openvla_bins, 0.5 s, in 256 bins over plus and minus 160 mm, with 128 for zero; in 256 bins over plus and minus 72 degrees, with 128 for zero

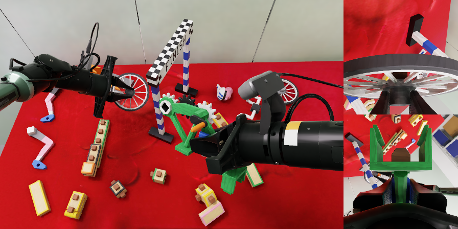R 52 45 402, -73 7 68, -64 28 -72, 24. L -125 -64 679, 71 11 70, 27 -95 -12, 16. Camera 693, -4 -52 -85

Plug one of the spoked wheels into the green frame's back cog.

131 130 114 142 123 119 0 110 131 85 175 133 174 0
